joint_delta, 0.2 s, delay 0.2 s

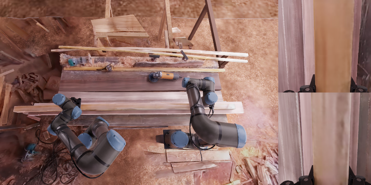R joints -99 -96 -115 -238 269 -98, 258 -523 124, 1 0 -100, -100 2 -1, 48. L joints -39 -61 -142 -65 90 141, 270 468 125, 1 0 -100, -100 0 -1, 47. Camera 9 -29 1357, 30 -3 -95, -2 -100 2

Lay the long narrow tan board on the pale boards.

R497495501499499496516 L499499498501504500517
